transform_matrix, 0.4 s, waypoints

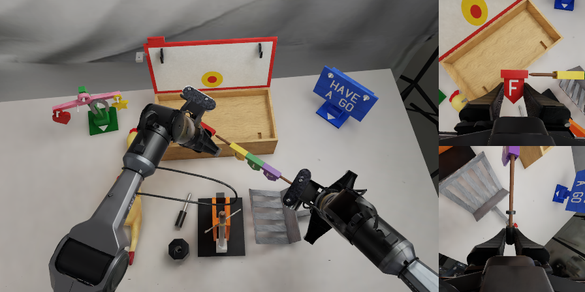R 278 -217 169, 31 -17 -94, 71 -61 35, 14. L 470 46 166, 31 -28 -91, -66 -75 1, 35. Camera 94 30 899, 43 -4 -90, -9 -100 0
right matrix: 0.628 0.713 0.311 0.278 0.775 -0.609 -0.170 -0.217 0.068 0.348 -0.935 0.169; gripper: 0.014
left matrix: 0.689 -0.656 0.307 0.470 -0.592 -0.755 -0.284 0.046 0.418 0.014 -0.908 0.166; gripper: 0.035

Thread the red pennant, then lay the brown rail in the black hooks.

right matrix: 0.636 0.717 0.285 0.273 0.771 -0.608 -0.191 -0.222 0.036 0.341 -0.939 0.163; gripper: 0.000
left matrix: 0.695 -0.653 0.300 0.467 -0.591 -0.757 -0.279 0.043 0.409 0.016 -0.912 0.164; gripper: 0.000
